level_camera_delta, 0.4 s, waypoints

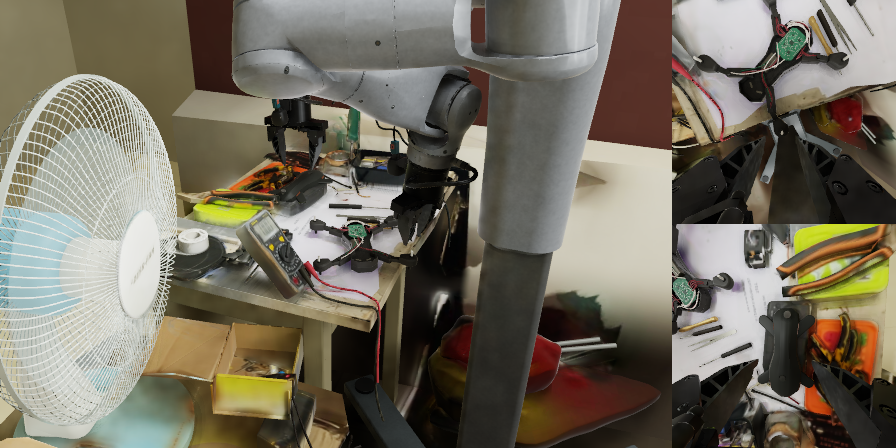R -80 516 1208, 2 99 -12, -88 7 47, 66. L 137 530 916, -11 99 9, 66 0 75, 37. Camera 603, 0 48 88, 100 0 0

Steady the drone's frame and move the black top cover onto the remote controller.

R499482504500500500499 L502481499501500500501
